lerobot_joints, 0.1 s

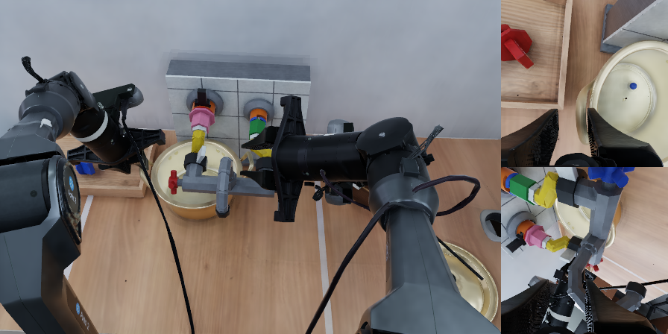R joints -10 71 -49 58 60 46, 282 -17 220, 42 70 -58, -81 1 -58, 33. L joints 14 99 -67 -20 53 17, 364 196 98, 28 -21 -94, 13 -96 25, 28. Camera -133 -41 702, 64 4 -77, 6 -100 0
{"right_j1.pos": -9.8, "right_j2.pos": 71.2, "right_j3.pos": -48.6, "right_j4.pos": 58.2, "right_j5.pos": 59.9, "right_j6.pos": 45.6, "right_grip.pos": 36, "left_j1.pos": 13.5, "left_j2.pos": 98.9, "left_j3.pos": -67.4, "left_j4.pos": -19.7, "left_j5.pos": 53.1, "left_j6.pos": 16.8, "left_grip.pos": 31}

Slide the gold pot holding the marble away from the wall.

{"right_j1.pos": -9.8, "right_j2.pos": 71.2, "right_j3.pos": -48.6, "right_j4.pos": 58.2, "right_j5.pos": 59.9, "right_j6.pos": 45.6, "right_grip.pos": 36, "left_j1.pos": 13.1, "left_j2.pos": 99.7, "left_j3.pos": -66.1, "left_j4.pos": -21.1, "left_j5.pos": 50.8, "left_j6.pos": 17.6, "left_grip.pos": 30}
